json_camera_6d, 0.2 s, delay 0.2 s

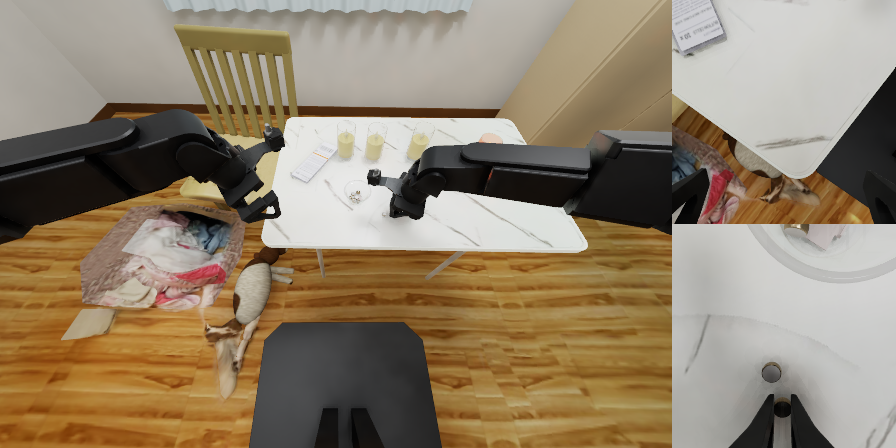R 148 -28 541, -20 43 88, 33 -82 47, 10. L -146 -56 434, 28 30 91, 57 71 -41, 99. Base. Camera 468, 0 -50 -87
{"right": {"position": [0.148, -0.028, 0.541], "rotation": [-0.924, -0.383, -0.023, 0.327, -0.819, 0.472], "gripper": 0.010}, "left": {"position": [-0.146, -0.056, 0.434], "rotation": [0.773, -0.634, -0.029, 0.569, 0.712, -0.411], "gripper": 0.099}, "base": [0.000, 0.000, 0.000]}

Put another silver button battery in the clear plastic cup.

{"right": {"position": [0.150, -0.031, 0.539], "rotation": [-0.921, -0.389, -0.019, 0.335, -0.816, 0.471], "gripper": 0.004}, "left": {"position": [-0.146, -0.056, 0.434], "rotation": [0.772, -0.634, -0.029, 0.569, 0.712, -0.411], "gripper": 0.099}, "base": [0.000, 0.000, 0.000]}
